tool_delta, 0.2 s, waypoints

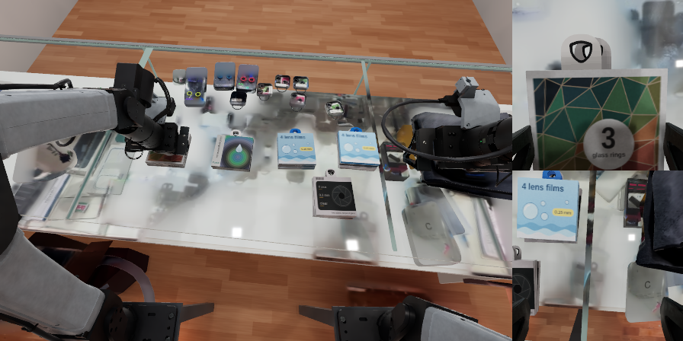R 329 395 231, -1 93 36, 100 1 -1, 98. L -226 530 342, 3 95 32, 100 0 -7, 95. Camera 559, 0 89 46, 100 0 0

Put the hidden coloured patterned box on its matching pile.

R500500500500500500501 L501500498500501500497
